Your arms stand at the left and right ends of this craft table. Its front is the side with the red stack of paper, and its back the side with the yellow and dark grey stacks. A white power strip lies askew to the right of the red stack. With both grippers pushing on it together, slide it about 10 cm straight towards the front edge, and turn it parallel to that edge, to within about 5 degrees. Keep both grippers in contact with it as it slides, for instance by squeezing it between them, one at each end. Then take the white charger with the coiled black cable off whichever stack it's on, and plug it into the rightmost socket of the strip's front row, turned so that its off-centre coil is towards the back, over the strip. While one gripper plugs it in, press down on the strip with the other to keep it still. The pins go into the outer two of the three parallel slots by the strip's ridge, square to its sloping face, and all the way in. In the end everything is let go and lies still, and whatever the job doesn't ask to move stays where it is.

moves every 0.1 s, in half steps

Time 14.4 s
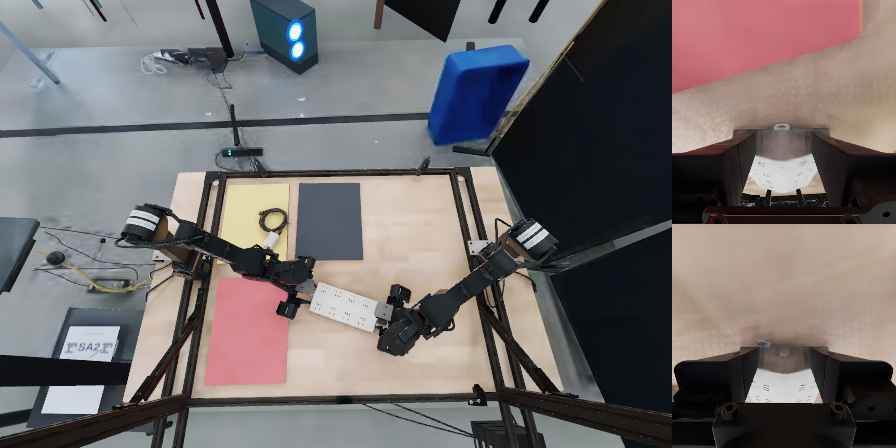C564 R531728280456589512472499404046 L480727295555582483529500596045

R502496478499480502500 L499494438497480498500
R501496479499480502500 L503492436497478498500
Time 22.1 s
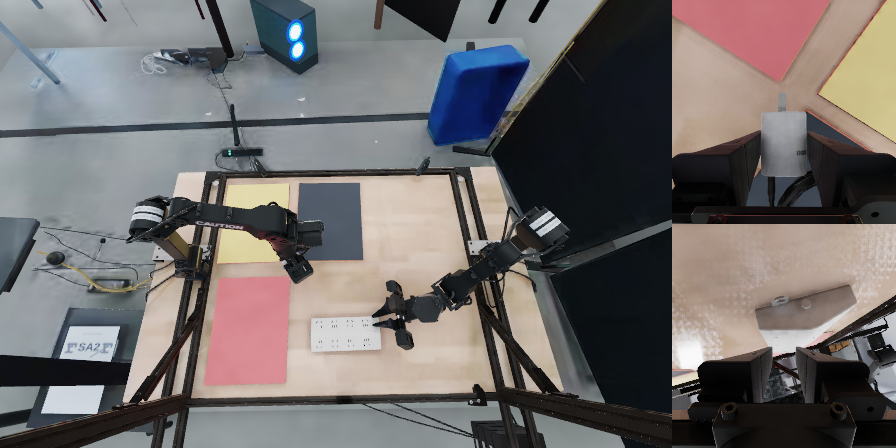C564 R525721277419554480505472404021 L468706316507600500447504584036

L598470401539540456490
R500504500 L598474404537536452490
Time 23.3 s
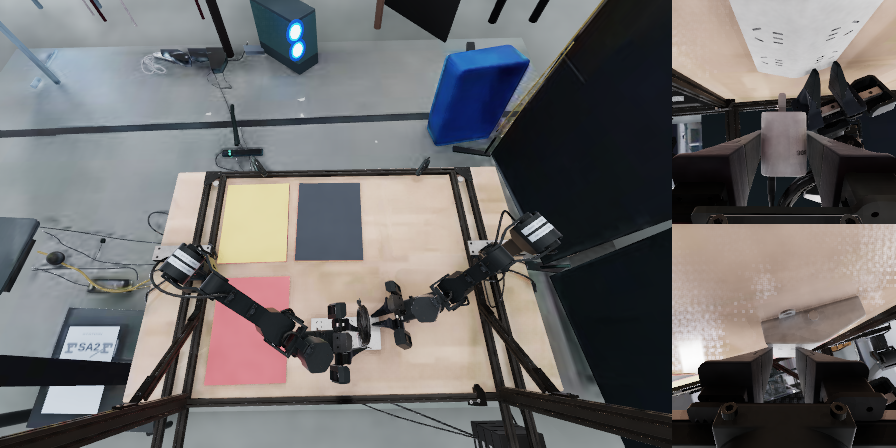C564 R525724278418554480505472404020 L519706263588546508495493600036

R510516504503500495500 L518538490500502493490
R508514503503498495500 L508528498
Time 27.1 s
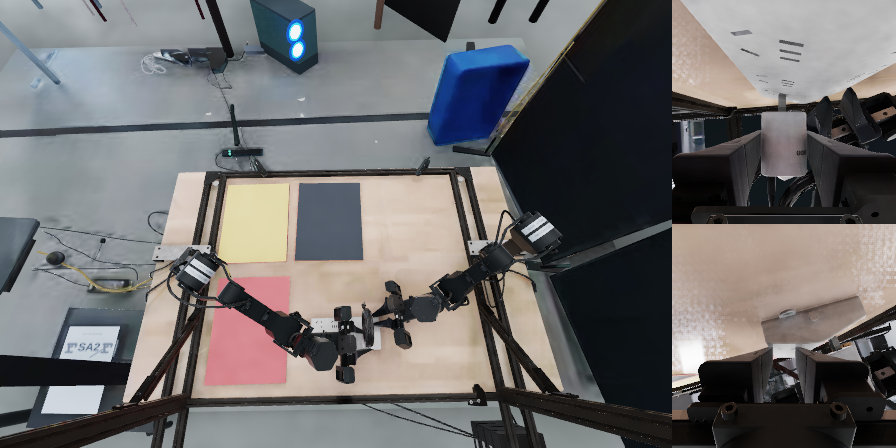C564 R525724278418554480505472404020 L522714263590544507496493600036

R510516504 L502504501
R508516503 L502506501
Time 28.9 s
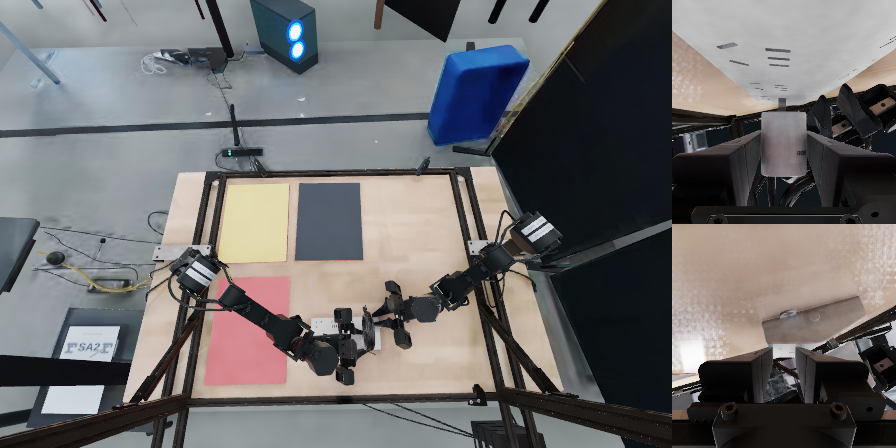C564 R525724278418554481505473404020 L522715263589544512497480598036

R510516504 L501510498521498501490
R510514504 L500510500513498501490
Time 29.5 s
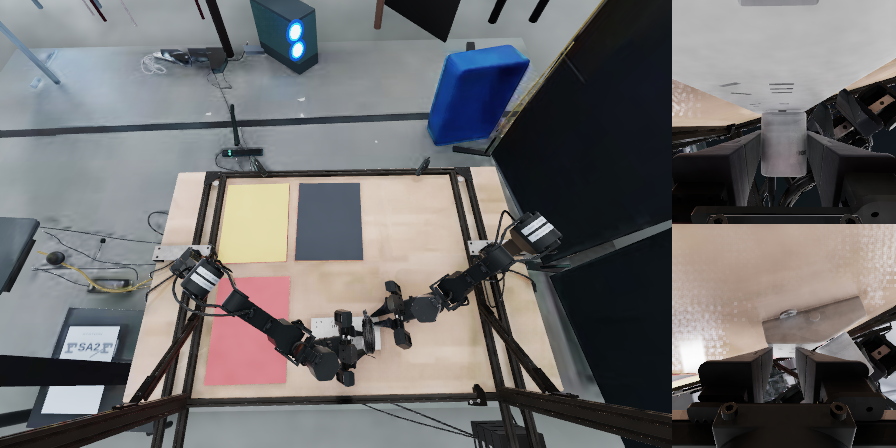C564 R525724278418554481505473404020 L522718263589543516496473596036

R509514501 L498512503
R508516503 L497512505
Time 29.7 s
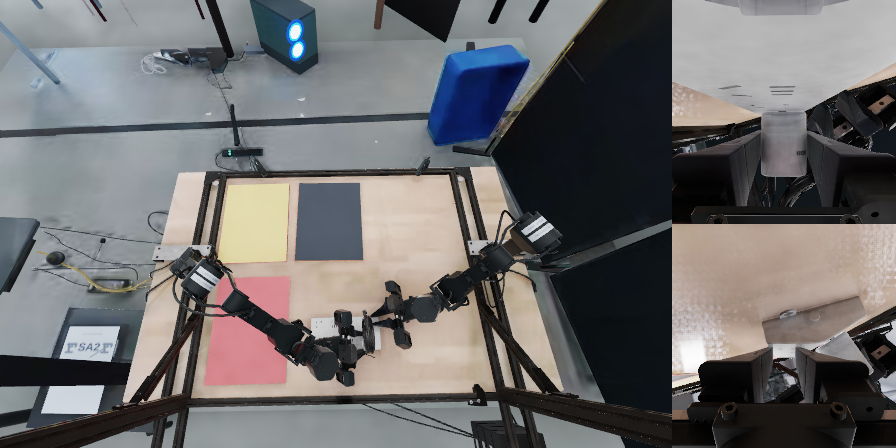C564 R525724278418554481504472404020 L522718263589543516496473596036

R510516504 L500508504
R511516502503498495500 L499508502
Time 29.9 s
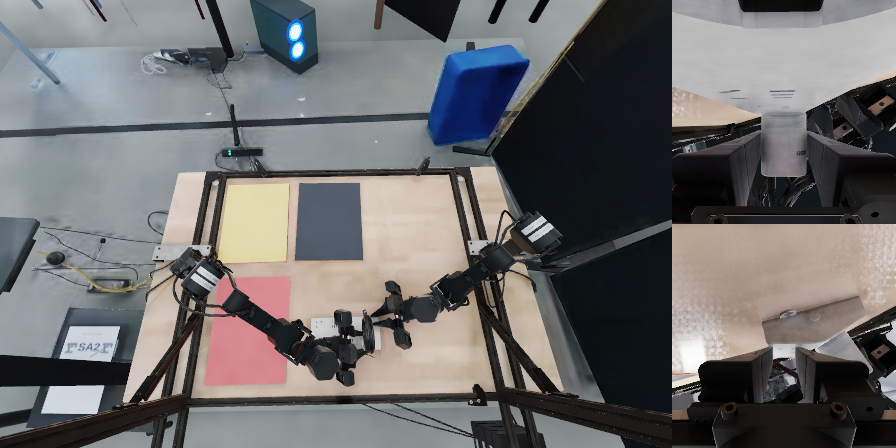C564 R525724278418554481504472404020 L522718263589542516496473596036

R510514504 L499506502
R509514501 L499506502
R510516504503498495500 L498510503
R509514501 L498506503
R509514501 L498506503
R511516502503498495500 L499508502
R509514501 L499508502
R509514501 L499506502
R511516502502500494500 L498508503
R511516502502500494500 L498508503
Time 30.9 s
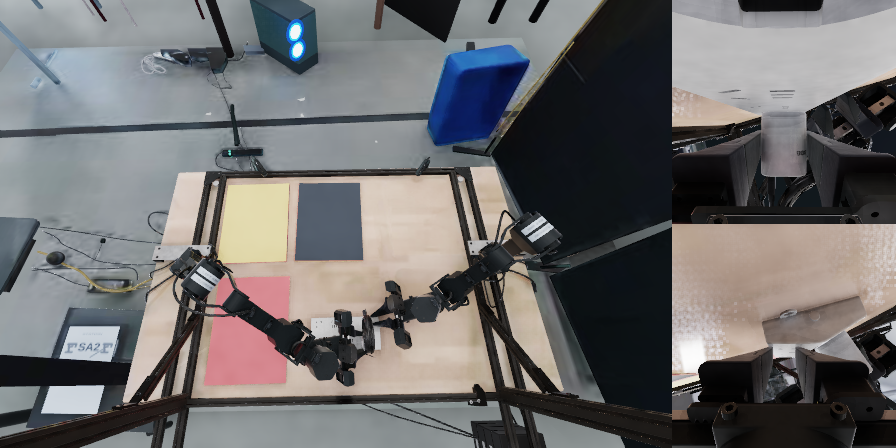C564 R525724278418554481505473404020 L522718263589543516496473596036

R508514503 L498508503
R509514501503498495500 L498508503
R509514501 L498508503
R509516501 L498508503
R510516504503498495500 L498508503
R511516502 L499508502
R508516503 L501506503
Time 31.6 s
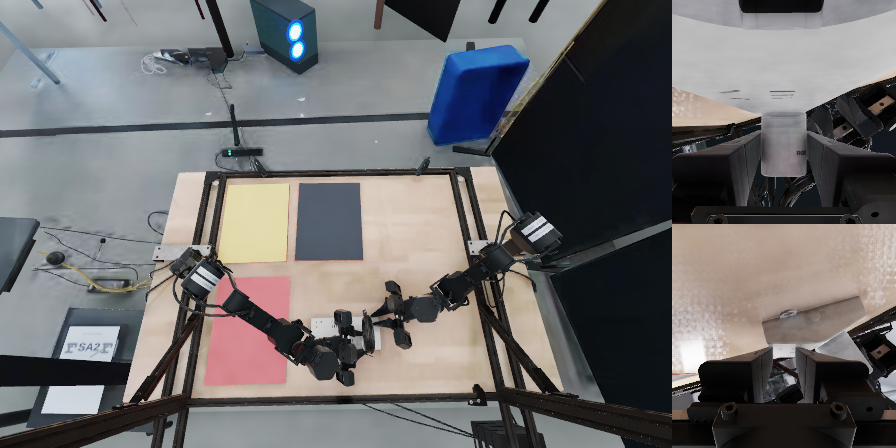C564 R525724278418554481504473404020 L522718263589542516496473596036

R511516502502498494500 L499508502
R509514501 L498508503
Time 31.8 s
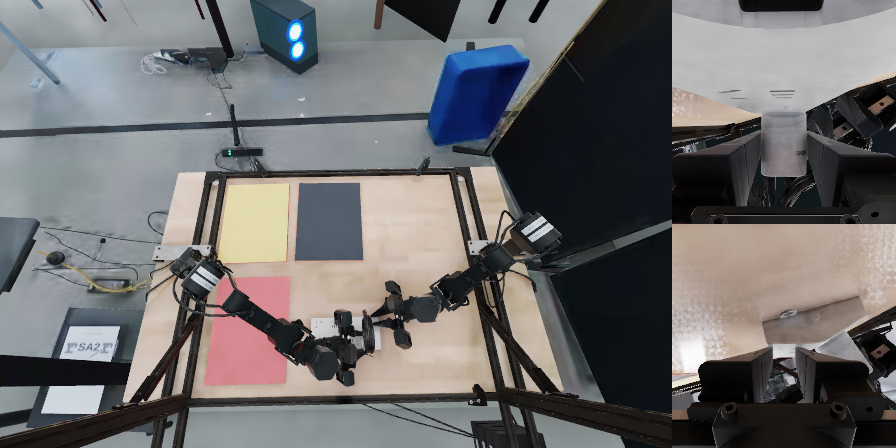C564 R525724278418554481504472404020 L522718263589542516496473596036

R508514503 L499504502502500501520
R510514504 L500504500500500500520
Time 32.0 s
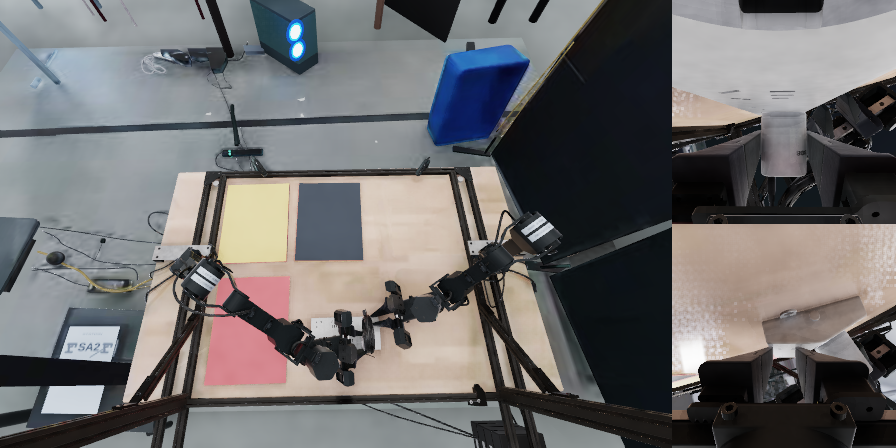C564 R525724278418554481505472404020 L522718263589543516496473596044

R510516504 L500502500500500500518
R509516501 L501498498
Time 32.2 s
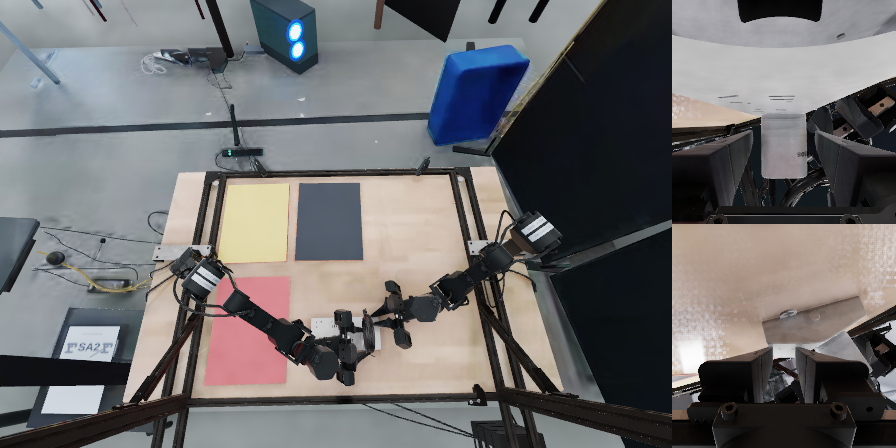C564 R525724278418554480505472404020 L523718263589542516496473596055

R511516502 L498496499
R508514503 L492494497
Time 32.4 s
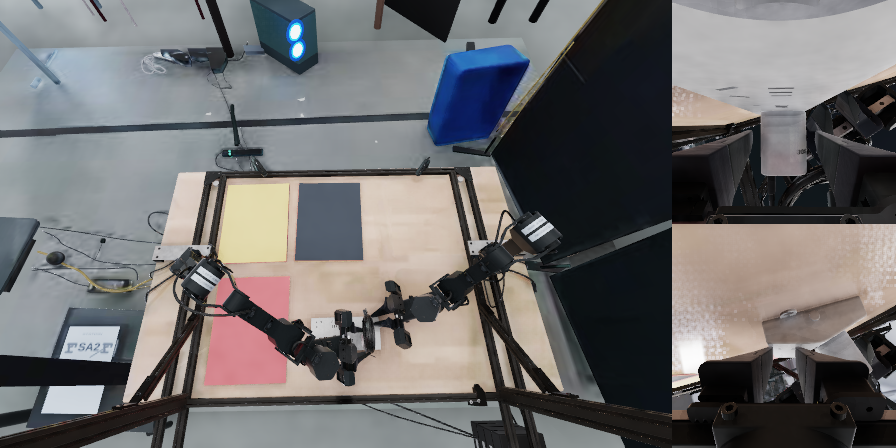C564 R525724278418554480505472404020 L522718263589542516496473596055

R504504500501500498500 L474486496498498506500
R500496496499500502500 L457478494500498512500
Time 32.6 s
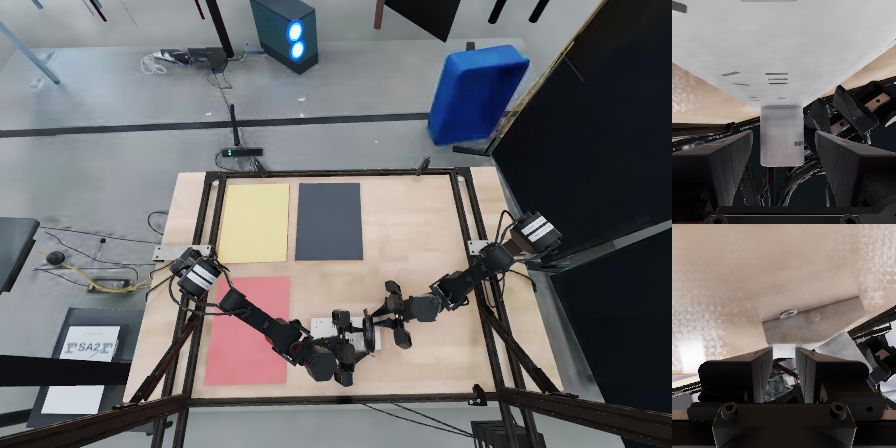C564 R525724278418554481505472404020 L520716262588544516496473596055

R507480497 L432460495499496516500
R512460496498498499500 L416444499499496516500
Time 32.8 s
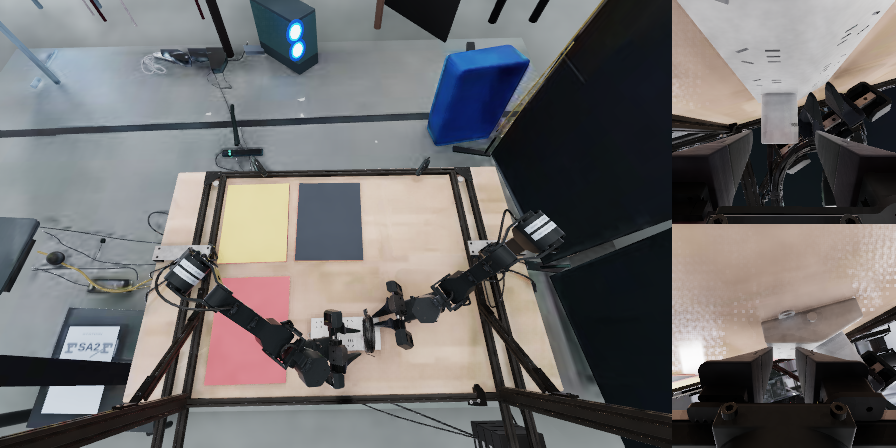C564 R527723278419556480505473404020 L513711262585549517496473596055

R523446498497494489500 L425446500499498513500
R532442499499492478500 L441458500500498512500
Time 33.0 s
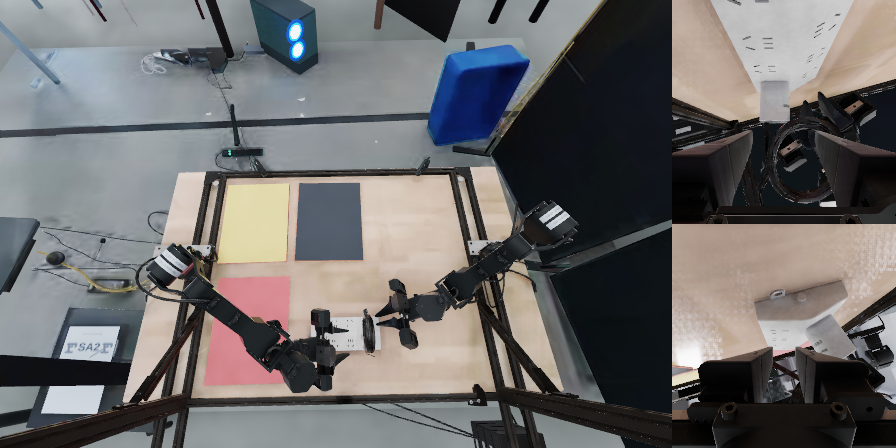C564 R529717278422559478506472404020 L506705262583553518496474596055

R539446501501490468500 L470482502500498507500
R542448501502490463500 L489496503
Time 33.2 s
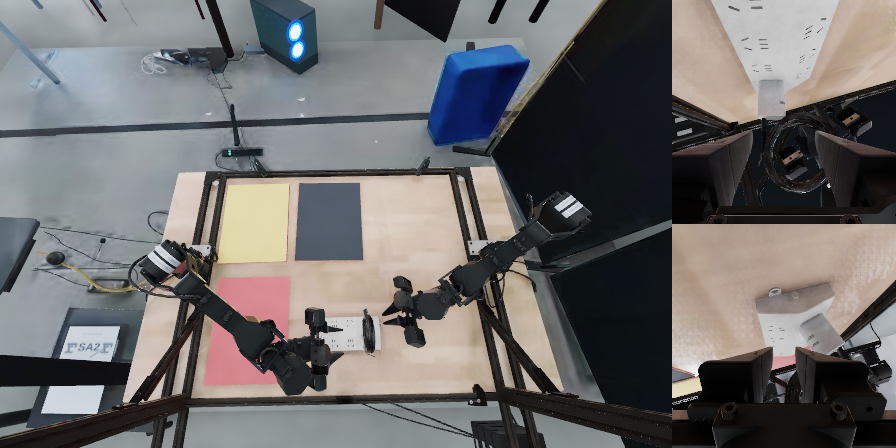C564 R533712278431568476505472404020 L503703262582554518496474596055

R529456502501492472500
R524472503501494479500 L499504502
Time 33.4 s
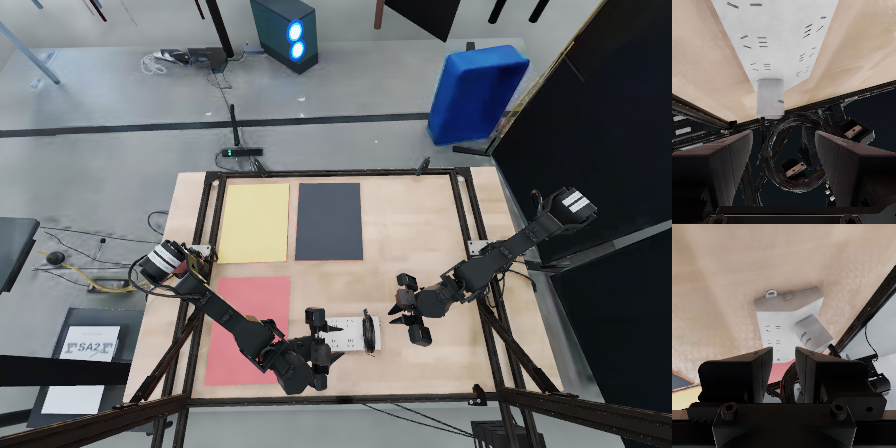C564 R536708278438575475505472404020 L503703262582554518495474596055

R512486500501498491500
R503492499
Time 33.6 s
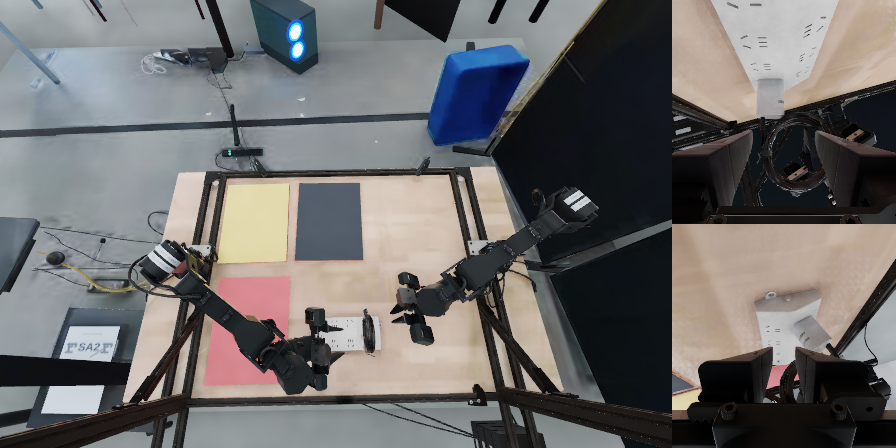C564 R537707278441576475505472404020 L503703262582554518495474596055

hold
hold
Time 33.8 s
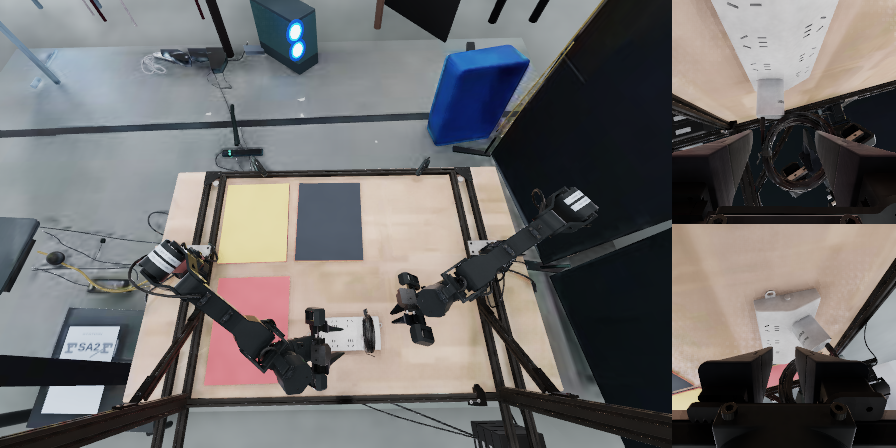C564 R537707278440576475505472404020 L503703262582554518495474596055

hold
hold
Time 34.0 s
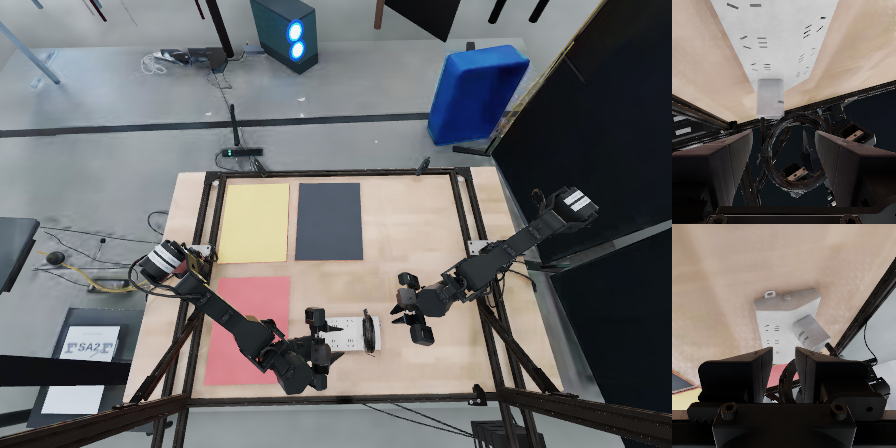C564 R537707278440576475505472404020 L503703262582554518496474596055

hold
hold
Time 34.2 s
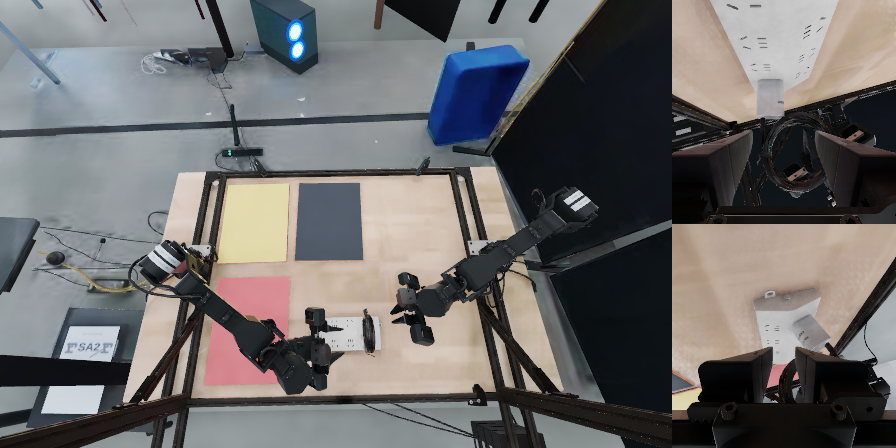C564 R537707278440576475505472404020 L503703262582554519496474596055

hold
hold
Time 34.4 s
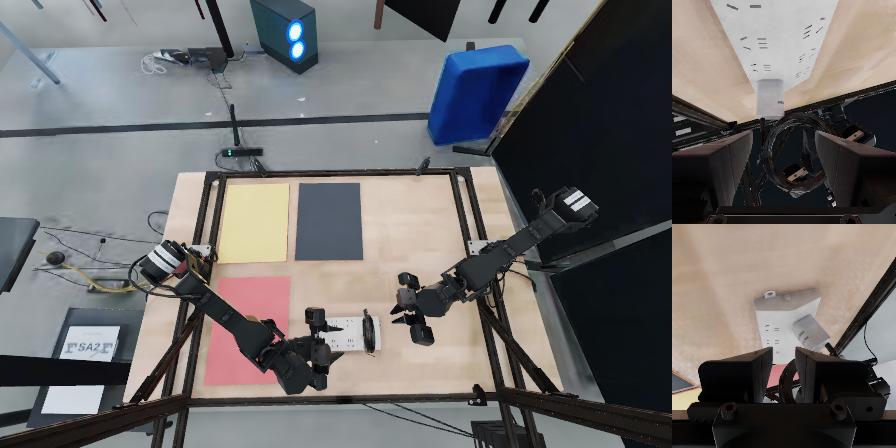C564 R537707278440576475505472404020 L503703262582554519496474596055

hold
hold
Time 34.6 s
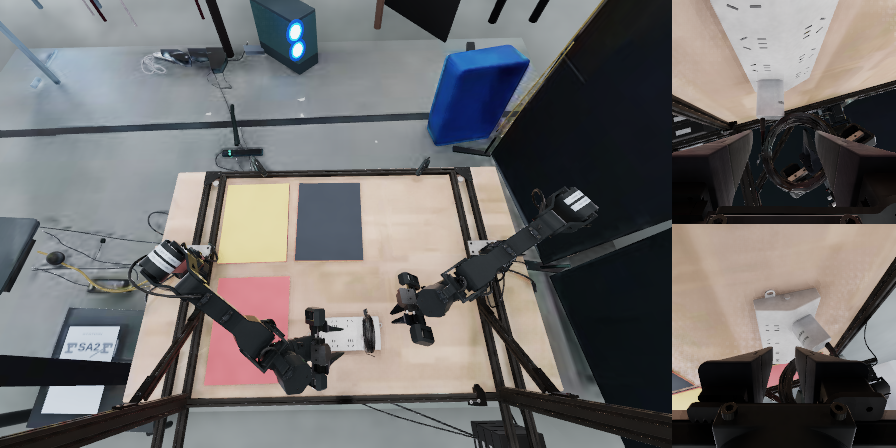C564 R537707278440576475505472404020 L503703262582554519496474596055

hold
hold
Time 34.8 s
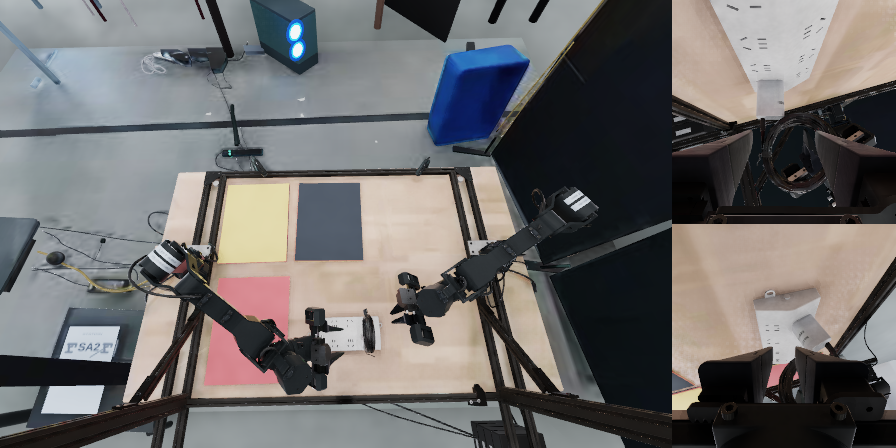C564 R537707278440576475505472404020 L503703262582554519496474596055

hold
hold
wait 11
done
